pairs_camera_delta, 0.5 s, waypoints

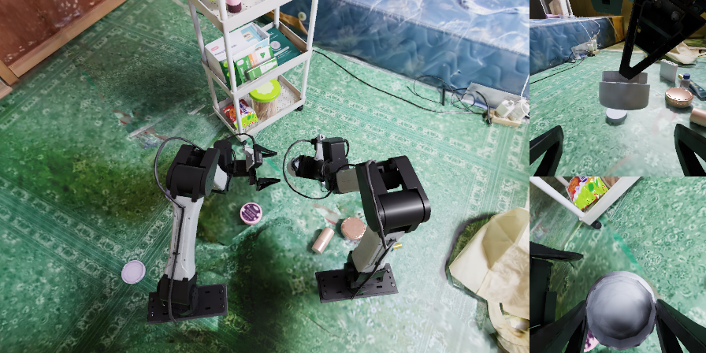R 122 -38 1003, -44 -19 88, 88 10 46, 59. L 33 -33 1029, 99 -5 11, 9 91 -40, 98. Camera 1070, -2 -47 -88

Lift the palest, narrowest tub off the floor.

R: position x=-3 y=-2 z=+8 rotation rx=-0.8 ry=-0.2 rz=+0.7 grip=-41 | L: position x=+4 y=-6 z=-1 rotation rx=+2.0 ry=+0.1 rz=+0.3 grip=+1
